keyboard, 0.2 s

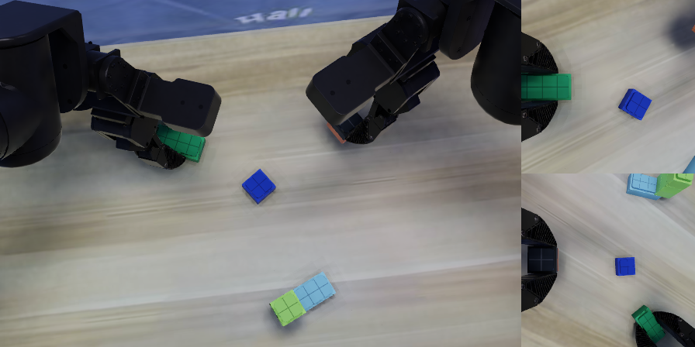R 104 888 235, -26 95 -19, -62 -1 79, 31. L -106 951 223, 31 95 -9, -29 0 -96, 30. Camera 972, 0 98 19, 100 0 0

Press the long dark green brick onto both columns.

R> a25 r1 s14 q1 x31 L> x30
